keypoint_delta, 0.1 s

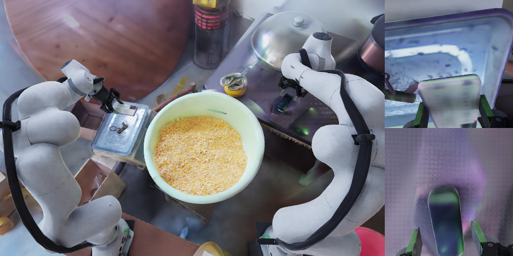R 477 860 717, 0 100 0, 79 0 -61, 66. L -429 988 741, 44 89 -7, 24 -5 97, 66. Camera 1528, -1 85 52, 100 1 0

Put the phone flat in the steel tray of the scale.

R502501501500500501500500501 L498501500490502461509498538
